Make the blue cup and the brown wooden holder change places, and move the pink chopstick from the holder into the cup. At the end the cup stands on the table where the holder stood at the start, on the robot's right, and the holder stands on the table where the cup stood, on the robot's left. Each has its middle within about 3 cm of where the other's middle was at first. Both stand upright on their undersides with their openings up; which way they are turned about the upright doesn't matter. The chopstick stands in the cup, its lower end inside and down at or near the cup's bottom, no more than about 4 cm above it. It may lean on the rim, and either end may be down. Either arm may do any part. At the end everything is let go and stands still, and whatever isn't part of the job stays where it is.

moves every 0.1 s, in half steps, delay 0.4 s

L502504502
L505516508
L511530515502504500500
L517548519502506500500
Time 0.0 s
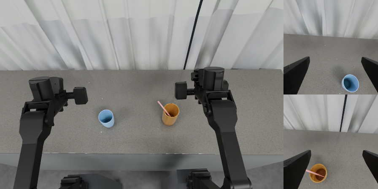C561 R553658349500564577600498501087 L426659346497563578600499505086

L523564522502508500500
L529576520504508500500
L533586516504510500500
L536594508504510500500
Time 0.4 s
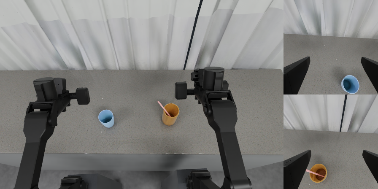C561 R553658349500564577600498501087 L427664348498562578600499504086

L536598498504510500500
L537600488504512500500
L538596478504512500500
L536592468504510500500
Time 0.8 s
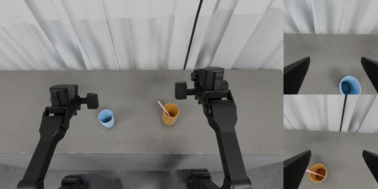C561 R553658349500564576600498501087 L434680351503561579600499497086

L531586462504510500500
L527576458504510498500
L521566455504510498500
L517556455502508500500
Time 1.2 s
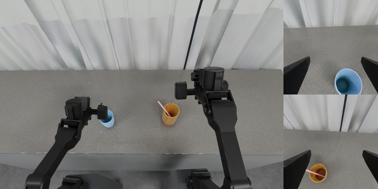C561 R553658349500564576600498501087 L441700348510559580599499489086

L513542461502506500500
L510528471502504498500
L505516482
L500504494
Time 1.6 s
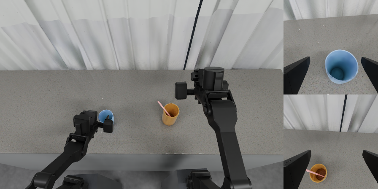C561 R553658349500564576600498501087 L447714339515557581598499482086

hold
hold
hold
hold
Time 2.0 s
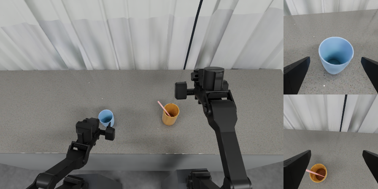C561 R553658349500564576600498501087 L448720334518556581598499479086

R486518503498492496500
R449562511493472484500
R407614512490448471500
R378652496491430461500
R376662472493426459500
R394642459494432464500
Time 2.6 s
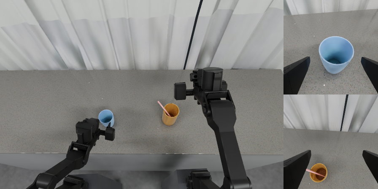C561 R551661349498565576600496505087 L448720333517556581598499480086

R436592466497456478500
R475538482499482492500
R494506496
hold
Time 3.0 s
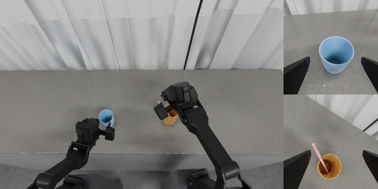C561 R529690346482573566583475550087 L448720334517556581598499480086

hold
hold
hold
R498504504500500500460 L504510506500502500500
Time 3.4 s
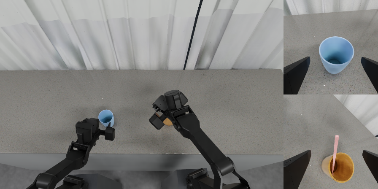C561 R524698343478575563573470561087 L448720334517556581598499480086

R497510508500500500460 L505522510
R497512512500500500464 L505524514
R497514512500502500486 L505526514
R497514510498502500506 L507528513
R497514510 L507526514
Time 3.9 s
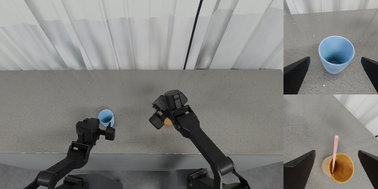C561 R523698344477575563573470561061 L448721334518556581598499479086

R497512510 L505524514500502500500
R497510510 L503520512
R499510510 L503520510
R497510508 L503520510
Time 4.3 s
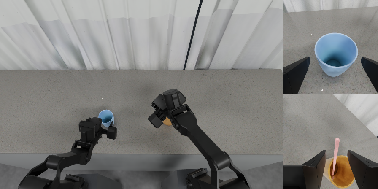C561 R523701346478575562573471561034 L450726337518556581598499479086

R497506508500502502500 L503518510
R499506508 L501514508
R498508506 L501514508
R498508506 L501512508
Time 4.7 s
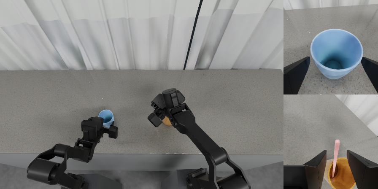C561 R522703347478575562574471561033 L451731339519556580597499478086

R500506504 L502512506
R500504504 L502510504
R500506504 L502508506
R500506504 L502510504
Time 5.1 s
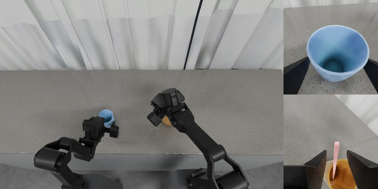C561 R522704349478575562574472560033 L451734341519556580598499478086

R500502504 L500508506
R500504504 L500510504
R498504502 L502508504
R498506502 L500508504
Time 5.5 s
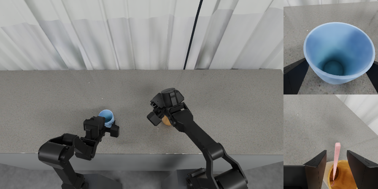C561 R522705349478575562574472561033 L451736342519556580597499478086

R498504504 L502508504
R498504504 L500508504
R498504504 L502508504
R500504504 L500508504
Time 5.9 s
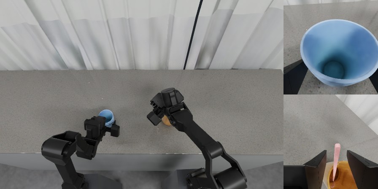C561 R521706350478575562575472560033 L452738343519556580598499478086

R500504502500502500500 L502506504
R500502502500502500467 L500504502502500500477
R500502502500500500467 L498502500500500500477
R500500500500500500481 L500500500500500500489
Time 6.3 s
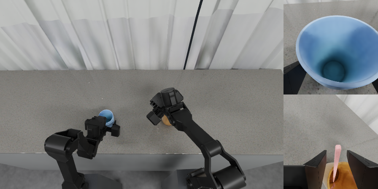C561 R521707351478575562575472560033 L452739344519556580597499478086

L500500500500500502494
L500500502500500500494
L500500500500500500494
L500500500500500500504
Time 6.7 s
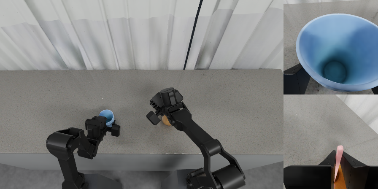C561 R521707351478575562575472560004 L452740344519556581598499478070

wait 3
R502488500 L508490501
R500476500500500504496 L514480501500504500500
R500468502 L518476499500506500500
R500470502502500504496 L518476501500506500500
R500470502502500504496 L520474501
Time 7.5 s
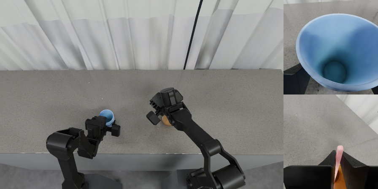C561 R521707351478575562575472560004 L452740344519556581597499478070

R500468502502500504496 L518474501500506500500
R500468502502500504496 L516476499
R502470502502500504496 L518476501500506500500
R500480500 L514482501
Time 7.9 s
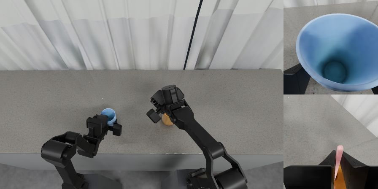C561 R521701351477574563576473560004 L455735344522556580597499474070

R500480500500500504496 L516492501500504500500
R500470502 L524500500500506500500
R500468502502500504496 L528498502500508500500
R502470502502500504496 L528500500500508500500
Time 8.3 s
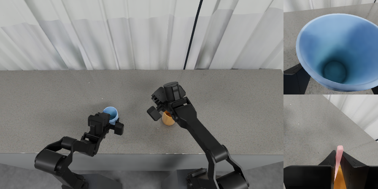C561 R521696352475573564577475559004 L459731344524556579596499471070

R500468500502500506496 L528498502500508500500
R500468500 L528500500500506500500
R502470502502500504496 L528500500500506500500
R502470502 L528500500500508500500
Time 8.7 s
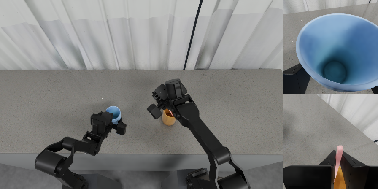C561 R521690352473572564577477559004 L463730344527556578594499467070

R500478500502500504496 L518498503
R500480500 L518500501500504500500
R502478502500500504496 L518500499500506500500
R500478502 L520498501500506498500
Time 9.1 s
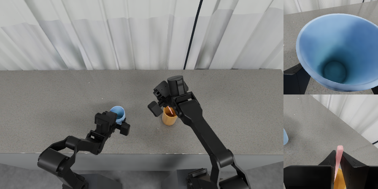C561 R521684353471571564578479559004 L469730344531556577593500463070

R500482500500500502496 L518498501500504500500
R498482500502500502496 L518500501500504500500
R500482502 L514500499
R500484502 L514500499502504500500
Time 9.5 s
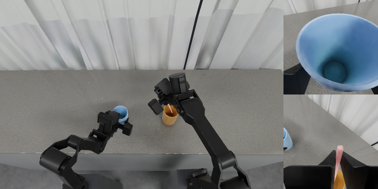C561 R521680353469570565579480559004 L472730345534556575591499460070

R500486500500500502496 L512500501
R502488500 L510500501
R500490500500500502496 L508498501500502500500
R500490502 L510500499
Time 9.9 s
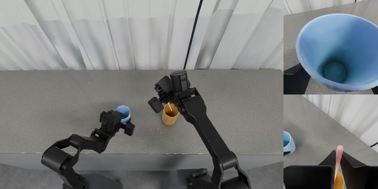C561 R521677353468569565579481558004 L476730345536556574590500457070

R500492500500500502496 L510500501500504500500
R500490500 L510500501
R500492500500500502496 L508500501
R500488502 L510498501500502500500
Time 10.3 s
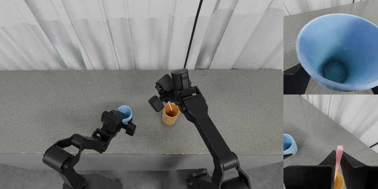C561 R521674353468569565579482558004 L478730345537556574590500456070

R500490502 L510500501
R500490500502500502496 L508500501500504500500
R500490500 L508500501
R500492500 L508500501
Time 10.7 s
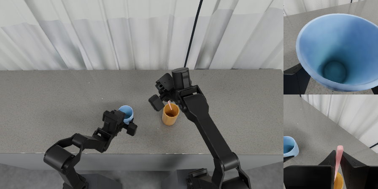C561 R521673353467568565579482558004 L480730345538556573589500454070

R498492500 L506500500
R500496500
hold
hold
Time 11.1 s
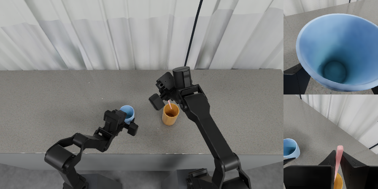C561 R521671354466567566579483558004 L481730345540556573588500452070

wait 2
R492498505498500504496
R473488518493502510496
R444482530487506517496
R417480539482508525496
R397482543478510529496
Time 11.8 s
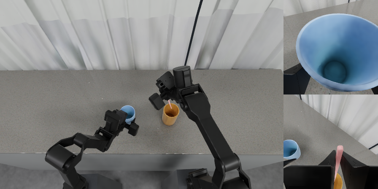C561 R521670354466567566580483558004 L482730345540556573588500452070

R389486541476510526496
R385492535476510524496
R394500525478510523496
R413506514481508517496
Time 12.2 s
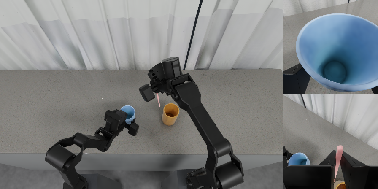C561 R509667360461568561584499555004 L482730345540556573588500452070

R447504509487506511496
R480502503496502504496
hold
hold
